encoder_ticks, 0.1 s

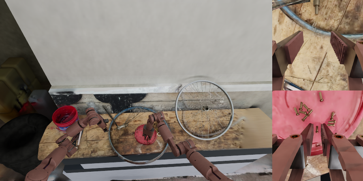R joints -28 103 93 -34 0 90 46, 481 -109 22, 3 2 -100, -39 -92 -3, 13. L joints -137 -81 124 -95 -38 105 4, 508 235 129, 20 -16 -97, -88 -46 -11, 45. Camera -91 -6 1190, 70 1 -71, 4 -100 3
1725,3220,3108,1666,2046,3068,2575,13,493,1121,3464,971,1620,3239,2089,45

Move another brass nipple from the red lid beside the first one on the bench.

1734,3221,3114,1685,2043,3058,2577,12,493,1121,3464,971,1620,3239,2089,46
